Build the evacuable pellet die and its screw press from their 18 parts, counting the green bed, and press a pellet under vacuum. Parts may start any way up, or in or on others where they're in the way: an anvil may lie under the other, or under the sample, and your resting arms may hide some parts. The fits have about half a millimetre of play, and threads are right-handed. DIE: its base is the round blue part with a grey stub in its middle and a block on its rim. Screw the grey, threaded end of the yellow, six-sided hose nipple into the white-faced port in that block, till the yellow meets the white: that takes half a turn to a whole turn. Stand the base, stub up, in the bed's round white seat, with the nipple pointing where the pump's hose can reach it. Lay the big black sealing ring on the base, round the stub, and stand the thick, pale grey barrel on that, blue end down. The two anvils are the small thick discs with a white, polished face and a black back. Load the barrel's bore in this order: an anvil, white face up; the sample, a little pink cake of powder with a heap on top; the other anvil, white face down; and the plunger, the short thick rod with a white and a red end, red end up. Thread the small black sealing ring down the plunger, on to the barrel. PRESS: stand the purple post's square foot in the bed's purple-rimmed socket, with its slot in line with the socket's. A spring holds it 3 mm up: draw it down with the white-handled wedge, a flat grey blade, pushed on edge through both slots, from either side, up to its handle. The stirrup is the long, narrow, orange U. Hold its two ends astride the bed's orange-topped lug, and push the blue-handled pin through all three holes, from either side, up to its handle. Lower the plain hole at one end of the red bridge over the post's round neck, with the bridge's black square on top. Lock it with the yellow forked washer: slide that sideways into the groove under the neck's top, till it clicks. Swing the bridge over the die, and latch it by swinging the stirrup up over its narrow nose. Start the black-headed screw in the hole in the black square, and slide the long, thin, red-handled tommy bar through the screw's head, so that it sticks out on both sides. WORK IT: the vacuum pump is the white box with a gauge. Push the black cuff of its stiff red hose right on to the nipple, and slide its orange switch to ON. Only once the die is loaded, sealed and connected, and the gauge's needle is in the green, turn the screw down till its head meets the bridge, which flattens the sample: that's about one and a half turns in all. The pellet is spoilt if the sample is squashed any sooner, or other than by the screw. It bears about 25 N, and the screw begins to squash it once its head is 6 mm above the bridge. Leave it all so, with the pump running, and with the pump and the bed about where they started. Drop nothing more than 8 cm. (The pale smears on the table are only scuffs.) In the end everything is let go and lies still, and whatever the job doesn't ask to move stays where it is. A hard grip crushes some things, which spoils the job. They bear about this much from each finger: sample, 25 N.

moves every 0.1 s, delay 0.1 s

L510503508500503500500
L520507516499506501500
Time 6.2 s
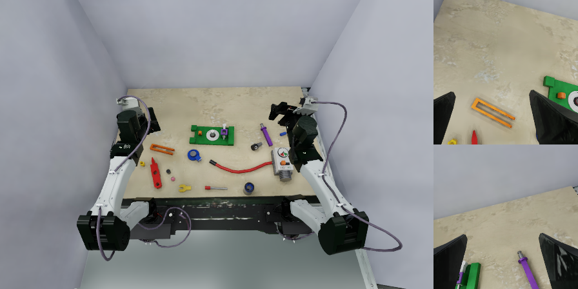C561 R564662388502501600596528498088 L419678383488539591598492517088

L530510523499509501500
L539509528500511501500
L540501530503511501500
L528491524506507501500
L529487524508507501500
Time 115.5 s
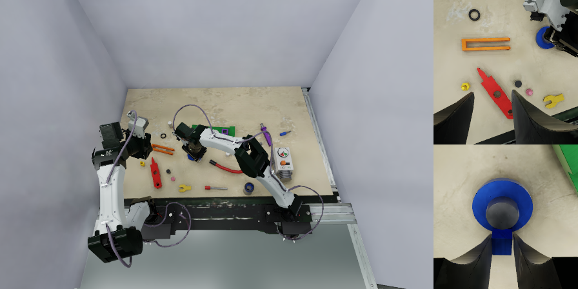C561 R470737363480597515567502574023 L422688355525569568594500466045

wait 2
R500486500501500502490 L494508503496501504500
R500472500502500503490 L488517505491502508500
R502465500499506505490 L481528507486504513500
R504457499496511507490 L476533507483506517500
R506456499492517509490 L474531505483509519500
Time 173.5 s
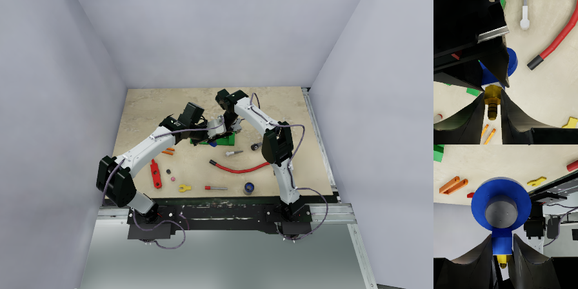C561 R485703370451583471550499413022 L485696369554578532514529405018

R497496499 L497499498520525512490
R497496499 L497499498520525512490
R498496499 L497499498521525512490
R498496499 L498499497521526512490
R499496498 L498499496522527512490
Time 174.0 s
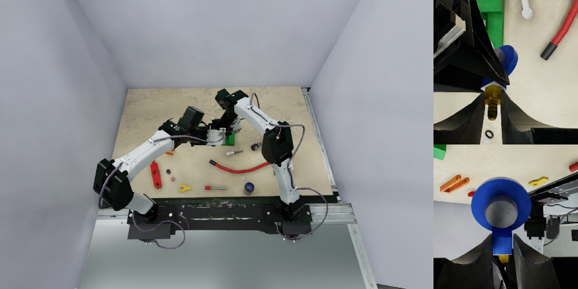C561 R484703371450582472551502414022 L484696369553578533489545412019

R500497498 L500499496517523510490
R500497497 L500499496513518508490
R501497497 L501499496510513506490
R501497497 L501499496508511505490
R501497497 L501499496507510504490
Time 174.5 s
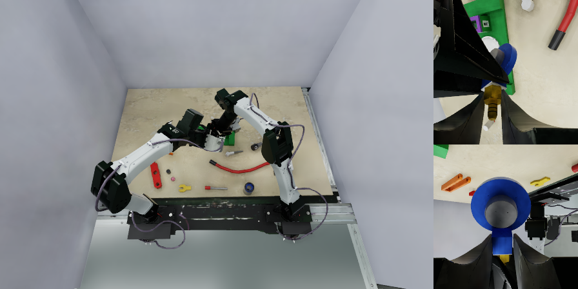C561 R483703371450582473550502414022 L483697369553578534476552418020

R501497497 L501499496507509504490
R501497497 L501499496506509503490
R501497497 L501499496506508503490
R501497496 L501499496506508503490
R501497497 L501499496506508503490
R501497497 L501499496506508503490
R501497497 L501499496506508503490
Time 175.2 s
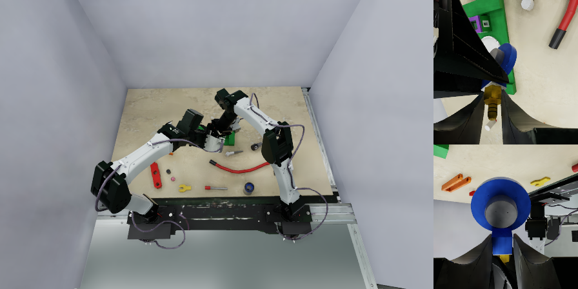C561 R483703371450582473550502414022 L483697369553578534474553419020

R501497497 L501499496505507503490
R501497497 L501499496504506502490
R501497498 L501499498503504502490
R501497500 L501499499502503501490
R500497500
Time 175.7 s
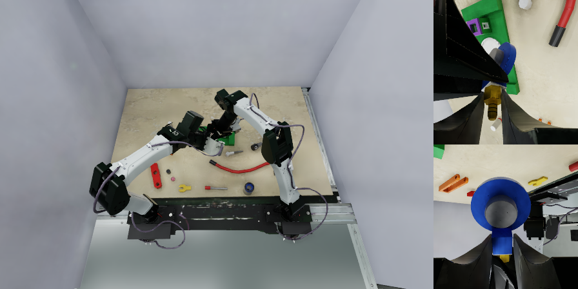C561 R484703370451582472551501414022 L484697368553578534469555423020

R500497500
R500496500 L500499500501501500514
R500497500 L500499500500500500514
R500497501 L500499500500499500512
R499496501 L499499503499497498500
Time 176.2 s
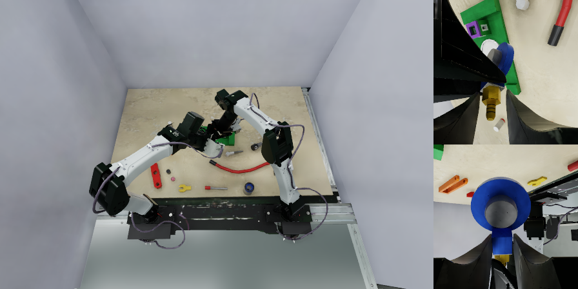C561 R484703370451582471551500414022 L484697367553578533465556425033

R498496501 L498499504499496498500
R498496502 L498499504499495498500
R498496502 L498499504498495498500
R498496502 L498499504498495498500
R498496502 L498499504498495498500
R498496502 L498499504498495498500
R498496502 L498499504498495498500
R498496502 L498499504498495498500
R498496502 L498499504498495498500
R498496502 L498499504498495498500
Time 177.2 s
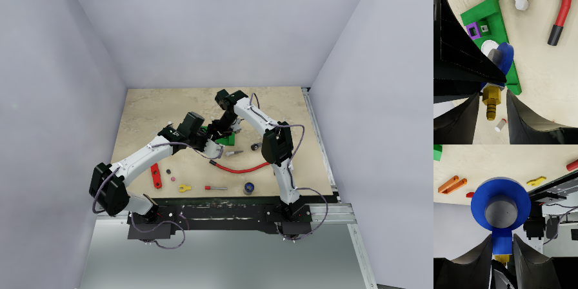C561 R484703370452582471551499414022 L484697367553578533464556425033

R498496502 L498499504499496498500
R498496502 L491489500500494497500
R498496502 L484479496501493497500
R498497502 L471473494500487495500
L459472494498482494500
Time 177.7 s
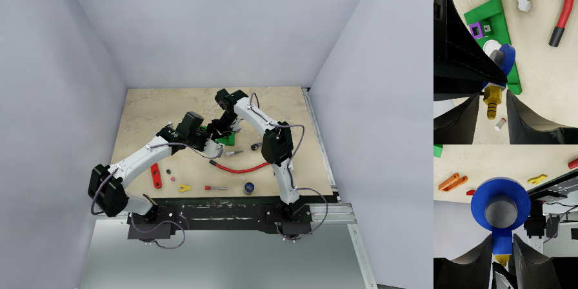C561 R484702370450582471551500414022 L484692366556575536468559426033

L461483495496483496500
R501502502 L457497498491479496500
R501502502 L456508499487477496500
R501502502 L451513499484474494500
R501502502 L449512498483472492500
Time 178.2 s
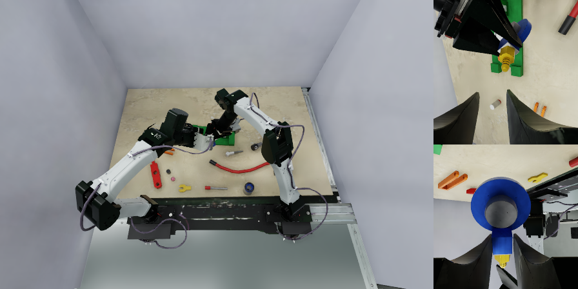C561 R483701370450581471551500414022 L470685368552571547491559420033

R501502502 L453510493484473490500
R501501502 L457510490484474489500
R501502502 L459511487484474488500
R501502501 L460510486484474487500
R502505502505496499490 L462510485484474486500
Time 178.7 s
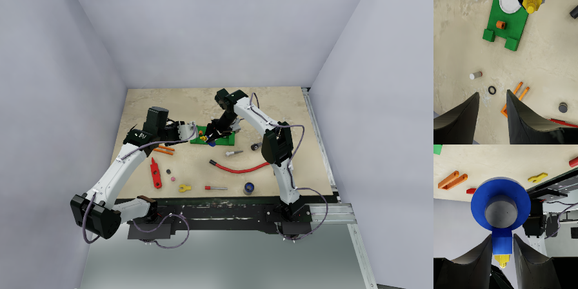C561 R483701370450581471551500414022 L453685369545570555525549417033

R502509503510492499490 L464510483485474486500
R504513505515487498490 L466511481485474485500
R505517506519483497490 L468511480485474485500
R506520508522481496490 L469511480486474484500
R506522510523480496490 L471510479487474484500
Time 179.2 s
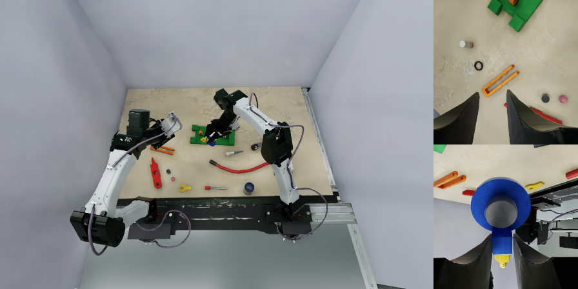C561 R484703370453585475561510421022 L439684366538569562557535426033

R507523511523479495490 L473511478487474483500
R508524512523478494490 L475510477487474483500
R509525513523478493490 L478510478488475483500
R509526515523478492490 L481511478488477483500
R509524517524478492490 L485511479489480484500
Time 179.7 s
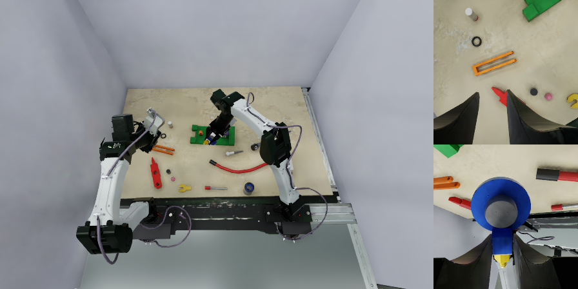C561 R485708372460591485578524442022 L428685361529568567581520445033

R510523518524478492490 L489510481490482486500
R510522520523477491490 L493510483492486488500
R511522520523477491490 L495510485492488489500
R511522521522477489490 L496510487493490490500
R511520523523477489490 L496509488493491491500
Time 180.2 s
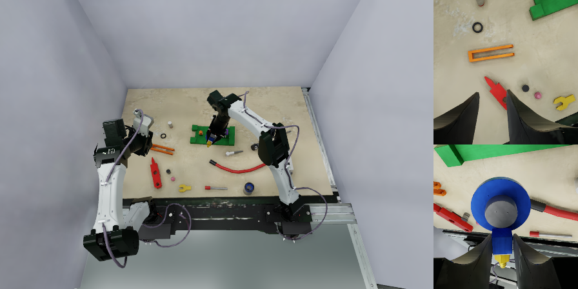C561 R487714375468595496591529470022 L423685358525567570591509459033

R511518524523477489490 L498509489493493492500
R510516526524478489490 L499509490494494493500
R510514528524478489490 L500509491494495494500
R511514529523478488490 L500509491494495495500
R512514529523478486490 L500508492495496495500
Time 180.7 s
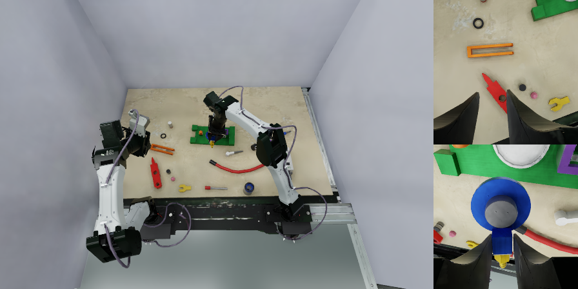C561 R489717379475596508597525500022 L423685357524567570593505463033

R513514530523478485490 L500508492495496496500
R512513530522480485490 L500508492495497496500
R511511529521481486490 L500508493495497496500
R511514527517485487490 L500509493494497496500
R510519525515488488490 L500509493494497496500
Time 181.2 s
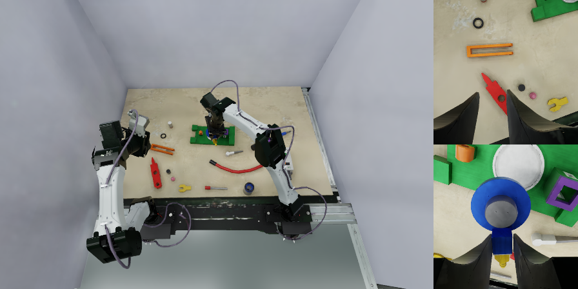C561 R491719384481596520595513527022 L423685357524567570593504464033

R510519521511492489490 L500509493494497496500
R508520517509496491490 L500509493495497496500
R508520514507498492490 L500509493495497496500
R507518513507499493490 L500508494495498497500
R507518513507499494490 L501506495496499497500
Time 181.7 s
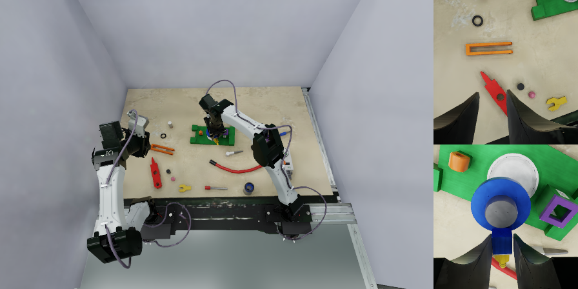C561 R492723387484596523594508534022 L422686356524568569594503465033

R507519512506500494490 L501505495496499498500
R507517511506500494490 L501505496497499498500
R506515511506501494490 L500505496497499498500
R507515511506501494490 L500504496497498498500
R507514511506501494490 L500505496497498498500
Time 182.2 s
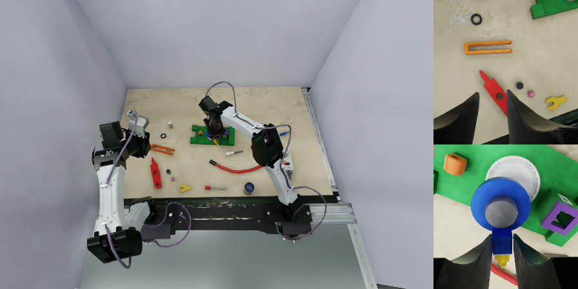C561 R491726387484596523594507535022 L422686356524568569594502465033

R507515511506501494490 L500505496497499498500
R508514511506501494490 L499505496497498498500
R508512511506501494490 L500504496497499498500
R508511510506501494490 L500504496497499498500
R507510510506501494490 L500504496497499498500
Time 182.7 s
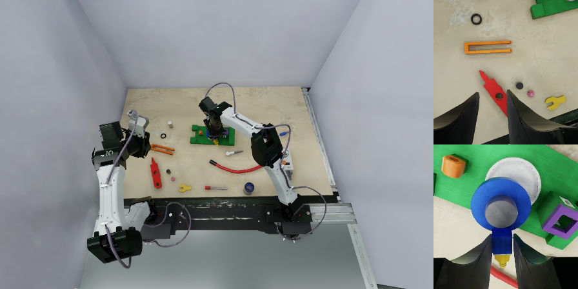C561 R491727387485596523594507535022 L422686356524568569594502465033

R507510510506501494490 L500504497497499498500
R507510510505501494490 L500504497497499498500
R508510510505501494490 L500504497497499498500
R508509511506501495490 L500504497497499498500
R508507511506501495490 L500504497497499498500
R508506511506501495490 L500504497497499498500
R508506511506501495490 L501503498
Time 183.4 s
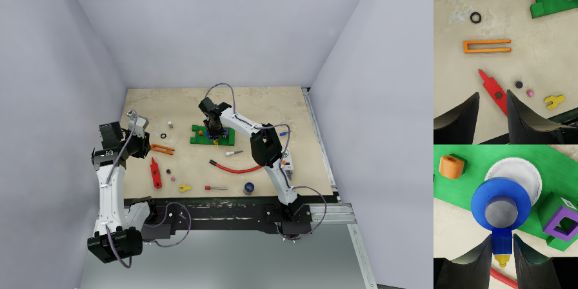C561 R491728387485596522594506535022 L422687355525569568594501465033

R508506511506501495490 L501502499
R508506511506501495490
R508506511506501495490
R508506511506501495490
R507506510506501495490
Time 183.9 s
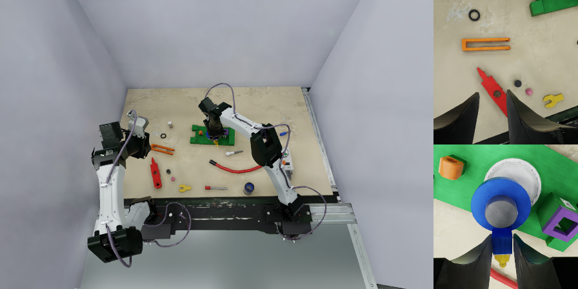C561 R492729388486596524594505535022 L422687355525569568594500466033

R506505508504500496490
R504503505503500497490
R503502504
R503502503
R502502502
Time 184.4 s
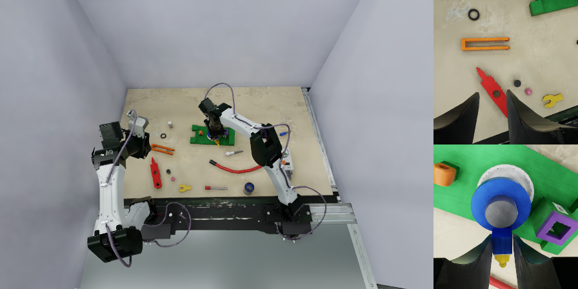C561 R493729389488596526594502535022 L422687355525570567594499466033

R502502502
R503502502
R502502502
R502502502
R502502502
R502502502
R503502502
R502502502
R502502501
R501502501
hold
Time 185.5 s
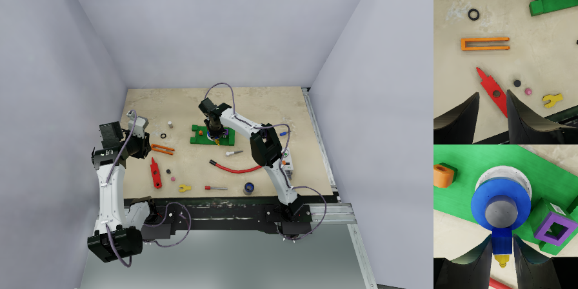C561 R493730390489596527594501535022 L422687355525570567594499466033

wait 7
R500503500
R500505501
R500506501499500499490
R501507500
R501508501
R500504501
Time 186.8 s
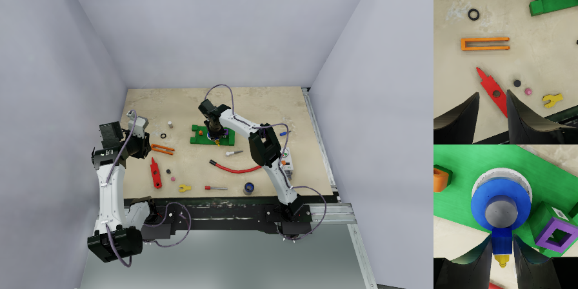C561 R493733390491596526594500535022 L422687355525570567594499466033

R500501502
R500499502
hold
hold
hold
